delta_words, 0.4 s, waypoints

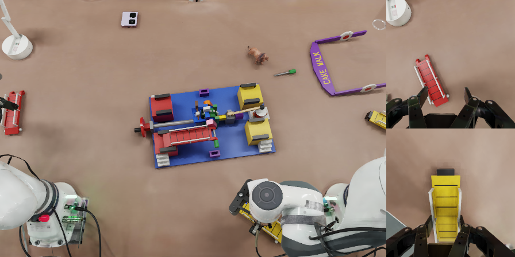R 237 984 31, 18 97 -13, 57 0 82, 53. L -692 879 430, 4 97 23, 94 4 -33, 72. Camera 1027, -1 94 35, 100 1 0

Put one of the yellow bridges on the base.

R left 1 down 11 near 3 tipright 1 close 40 L left 38 down 29 near 12 tipaway 1 ccw 15 tipright 1 close 1
